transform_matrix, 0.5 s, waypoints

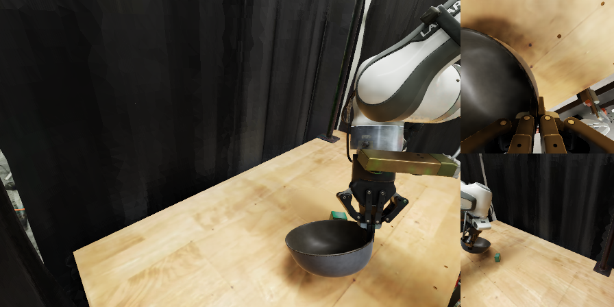R 377 133 110, -34 26 -90, -67 -74 4, 5. Camera 262 568 481, 71 -52 -48, -58 -82 2
matrix: 0.663 -0.667 -0.339 0.377 -0.617 -0.744 0.258 0.133 -0.425 0.038 -0.905 0.110; gripper: 0.005

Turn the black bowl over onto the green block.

matrix: 0.261 -0.779 -0.570 0.385 -0.747 -0.537 0.393 0.130 -0.612 0.323 -0.722 0.144; gripper: 0.000
